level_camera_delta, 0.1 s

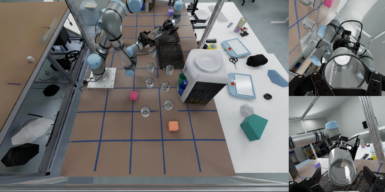R 72 727 1026, 71 0 71, 67 33 -67, 87. L 110 728 1068, -70 0 -71, 39 -83 -39, 73. Camera 1004, -2 88 48, 100 2 0

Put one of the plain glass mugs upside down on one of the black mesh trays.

R505500506500500500460 L494497494500500500460
